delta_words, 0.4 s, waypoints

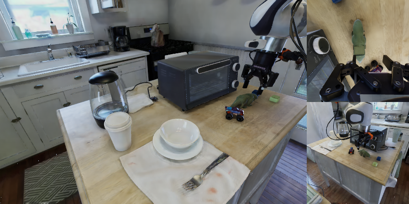R 418 314 627, -17 98 -5, 31 0 -95, 71. Camera 404, -3 48 87, 100 6 0

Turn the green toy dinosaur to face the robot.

R right 1 down 11 away 25 tipnear 1 ccw 5 tipleft 1 open 1
